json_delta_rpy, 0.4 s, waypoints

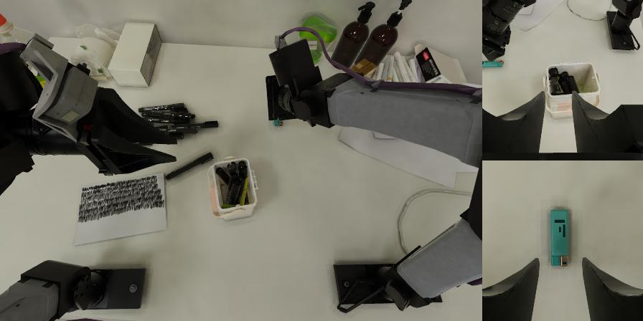R 416 -115 63, 68 4 -73, 10 -99 3, 45. L 211 108 250, 4 -99 -14, -100 -5 4, 28. Camera 53 0 564, 39 -1 -92, -2 -100 1

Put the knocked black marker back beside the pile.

{"right": {"position": {"x": 4.0, "y": -1.6, "z": 38.6}, "rotation": {"roll": 1.8, "pitch": -3.7, "yaw": -0.5}, "grip": 0.53}, "left": {"position": {"x": 0.1, "y": 0.0, "z": -0.2}, "rotation": {"roll": 0.0, "pitch": -0.1, "yaw": 0.0}, "grip": 0.31}}
